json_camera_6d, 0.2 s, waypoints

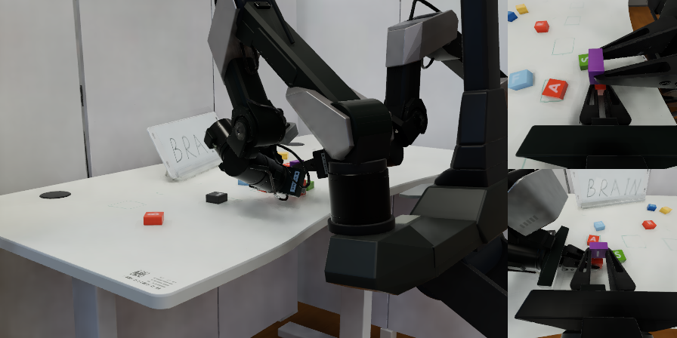R 93 -6 1157, -75 14 64, 62 -16 77, 29. L 83 38 1162, 57 26 78, 78 13 -62, 14. Camera 283, 0 -98 -20
{"right": {"position": [0.093, -0.006, 1.157], "rotation": [-0.214, -0.976, -0.033, 0.622, -0.163, 0.766], "gripper": 0.029}, "left": {"position": [0.083, 0.038, 1.162], "rotation": [0.265, -0.955, 0.130, 0.776, 0.131, -0.617], "gripper": 0.014}}

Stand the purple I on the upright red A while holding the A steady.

{"right": {"position": [0.095, -0.005, 1.152], "rotation": [-0.209, -0.978, -0.029, 0.624, -0.156, 0.766], "gripper": 0.000}, "left": {"position": [0.083, 0.037, 1.162], "rotation": [0.266, -0.955, 0.131, 0.776, 0.132, -0.616], "gripper": 0.000}}
